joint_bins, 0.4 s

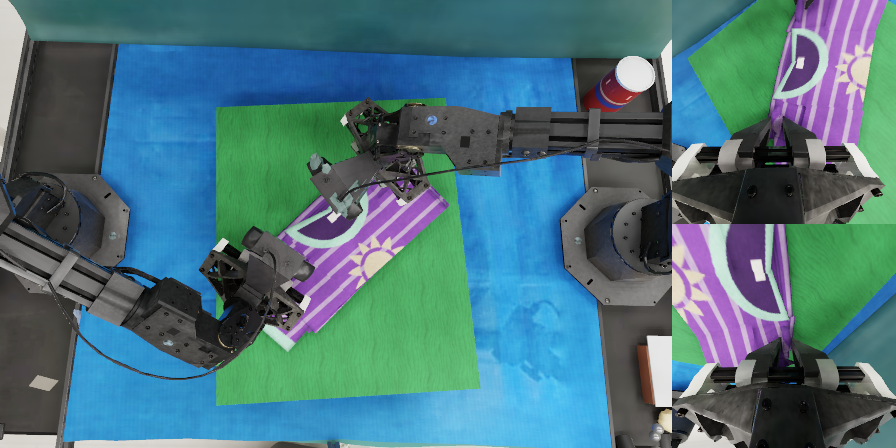R joints -9 15 6 -10 61 -44, 106 -37 123, 17 13 -98, 77 60 21, 11. L joints -29 11 25 45 69 -105, -45 112 106, 62 -23 -75, -53 -83 -19, 11. Camera -157 33 816, 23 -2 -97, 2 -100 2

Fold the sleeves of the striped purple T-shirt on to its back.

124 86 151 151 119 133 0 123 86 131 137 135 164 0
